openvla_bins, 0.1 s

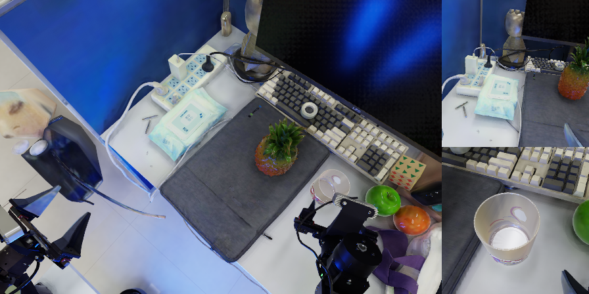R 255 144 641, 28 -50 82, 94 31 -13, 87. L -285 106 533, 59 -73 34, 80 48 -37, 88. Camera 773, 1 -38 -92

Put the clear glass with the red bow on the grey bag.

129 127 130 126 128 128 255 128 128 128 128 128 128 255
